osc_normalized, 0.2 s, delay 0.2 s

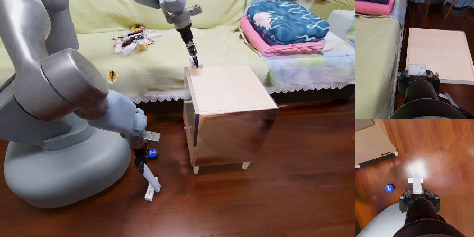R 188 -343 -222, -1 -1 -100, -62 -78 1, 41. L 585 -91 93, 32 -12 -94, -32 -95 1, 78. Camera 116 -845 543, 32 66 -68, 90 -44 -1

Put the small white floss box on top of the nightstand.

[0.006, 0.004, 0.071, 0.000, 0.000, 0.000, 1.00, 0.026, -0.002, -0.047, 0.006, -0.004, -0.002, 0.27]
